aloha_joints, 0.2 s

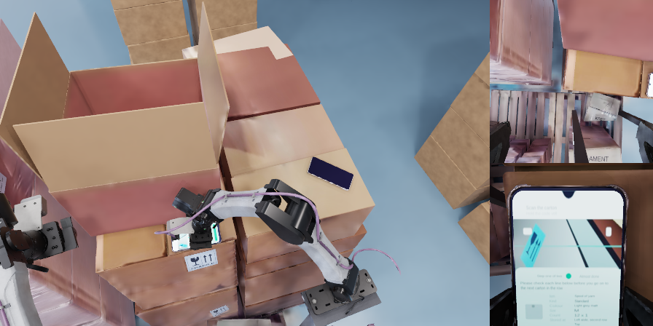R joints 46 128 87 -32 -9 -36, 313 53 17, 9 31 -94, 99 -12 6, 74. L joints 13 74 90 -78 7 10, 275 356 319, 48 -1 -88, 2 -100 2, 90. Camera -132 30 1024, 54 -19 -82, -32 -95 0
[0.235, 1.291, 1.574, -1.368, 0.117, 0.183, 1.00, 0.801, 2.231, 1.525, -0.565, -0.151, -0.631, 0.83]

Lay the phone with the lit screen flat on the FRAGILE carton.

[0.235, 1.291, 1.574, -1.368, 0.117, 0.183, 1.00, 0.802, 2.229, 1.521, -0.555, -0.137, -0.625, 0.98]
